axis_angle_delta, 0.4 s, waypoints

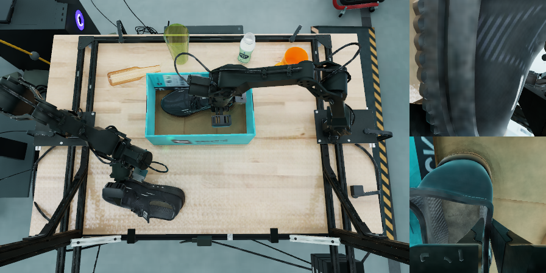R 73 -43 85, 11 9 -99, -99 -6 -12, 6. L -235 274 62, -80 12 -59, -59 3 80, 61. Camera -244 -4 981, 22 0 -98, -1 -100 0

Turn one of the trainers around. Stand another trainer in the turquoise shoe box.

right position: -0.1 0.0 -0.4; rotation: -1.00 -0.01 0.03 0.6; gripper: 0.0
left position: 0.0 0.1 0.0; rotation: 0.01 1.00 -0.04 1.4; gripper: 2.0
